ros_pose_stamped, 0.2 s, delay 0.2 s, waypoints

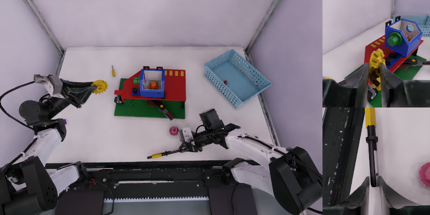R 120 -113 45, -16 83 -53, 98 18 -1, 13. L 305 238 273, 62 -76 17, -77 -63 -3, 14. Camera -89 -10 837, 47 -2 -88, -2 -100 1
right_pose: {position: {x: 0.1200, y: -0.1126, z: 0.0452}, orientation: {x: -0.560, y: -0.671, z: -0.309, w: 0.376}}
right_gripper: {position: 0.0134}
left_pose: {position: {x: 0.3050, y: 0.2379, z: 0.2728}, orientation: {x: 0.578, y: -0.284, z: 0.696, w: 0.320}}
left_gripper: {position: 0.0139}

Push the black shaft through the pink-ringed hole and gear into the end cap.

right_pose: {position: {x: 0.1693, y: -0.1437, z: 0.1352}, orientation: {x: -0.547, y: -0.667, z: -0.345, w: 0.369}}
right_gripper: {position: 0.0000}
left_pose: {position: {x: 0.3839, y: 0.1862, z: 0.3228}, orientation: {x: 0.614, y: -0.143, z: 0.729, w: 0.268}}
left_gripper: {position: 0.0000}
